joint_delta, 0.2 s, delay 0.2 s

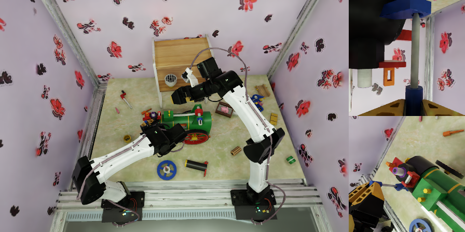R joints 33 113 131 -69 -36 16, 346 28 322, 10 76 -64, 53 -58 -62, 93. L joints -57 82 71 -68 -67 101, 275 176 250, 79 46 -39, -50 86 0, 12. Camera -129 44 961, 53 1 -85, -1 -100 -2

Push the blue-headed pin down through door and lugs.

L498501487509500496488
